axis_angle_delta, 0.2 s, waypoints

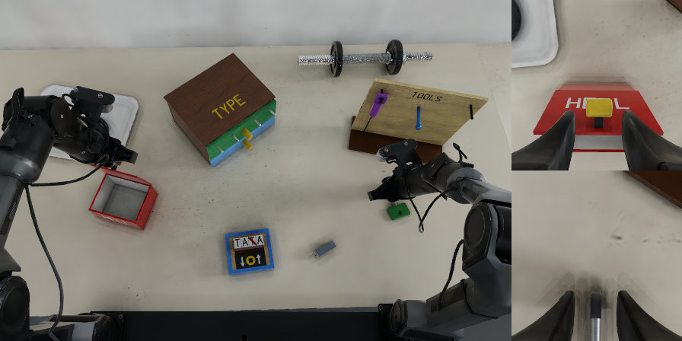R 296 -335 21, 23 8 -97, 30 -95 -1, 30. L 320 271 189, 18 -6 -98, -29 -96 0, 35. Camera -1 -4 865, 38 -2 -92, -3 -100 1

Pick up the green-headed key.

right position: -0.2 0.0 -0.3; rotation: -0.42 -0.86 -0.29 0.3; gripper: 2.9
left gripper: 3.6
